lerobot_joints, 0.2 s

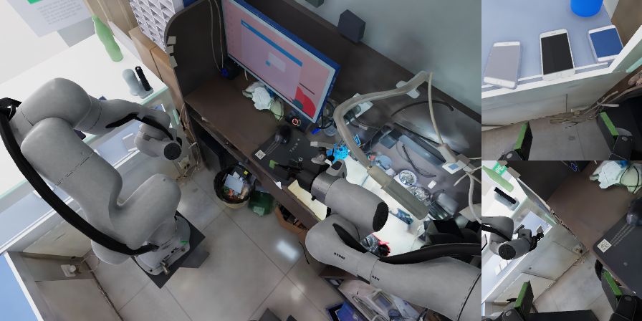R joints -50 51 79 -145 -46 186 16, 411 128 428, 13 84 -52, 73 -44 -53, 88. L joints 93 49 -33 -138 149 127 -149, 264 714 74, 11 66 -74, 98 -17 0, 86. Camera 73 16 1176, 31 26 -91, 64 -77 0
{"right_j1.pos": -50.2, "right_j2.pos": 51.1, "right_j3.pos": 79.1, "right_j4.pos": -144.5, "right_j5.pos": -46.5, "right_j6.pos": 186.0, "right_j7.pos": 15.7, "right_grip.pos": 100, "left_j1.pos": 93.2, "left_j2.pos": 48.9, "left_j3.pos": -32.7, "left_j4.pos": -138.4, "left_j5.pos": 149.3, "left_j6.pos": 126.9, "left_j7.pos": -149.0, "left_grip.pos": 99}

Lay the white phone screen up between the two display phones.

{"done": true}
